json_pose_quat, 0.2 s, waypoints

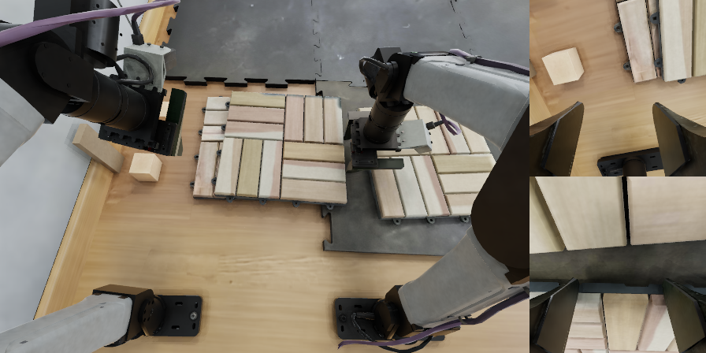R 348 -196 44, 2 -12 -99, -100 6 -2, 87. L 287 199 181, 41 -10 -91, -25 -97 -1, 71. Camera 58 3 560, 40 1 -92, 1 -100 -1
{"right": {"position": [0.348, -0.196, 0.044], "rotation": [0.035, 0.683, -0.728, 0.049], "gripper": 0.087}, "left": {"position": [0.287, 0.199, 0.181], "rotation": [0.025, 0.968, -0.126, 0.215], "gripper": 0.071}}

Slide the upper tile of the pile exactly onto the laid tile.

{"right": {"position": [0.356, -0.160, 0.050], "rotation": [0.015, 0.686, -0.727, 0.022]}, "left": {"gripper": 0.072}}
